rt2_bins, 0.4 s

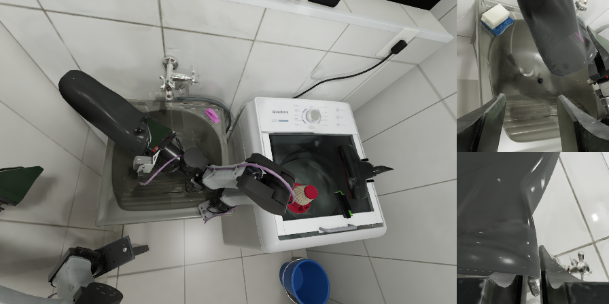R 302 -59 247, 82 53 24, -4 -35 93, 9. L 214 207 330, 76 -60 -25, -46 -77 45, 50. Camera -50 -39 783, 29 -36 -89, -43 -88 22

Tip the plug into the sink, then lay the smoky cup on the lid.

0 128 128 129 129 128 128 255 128 128 128 128 128 128 107
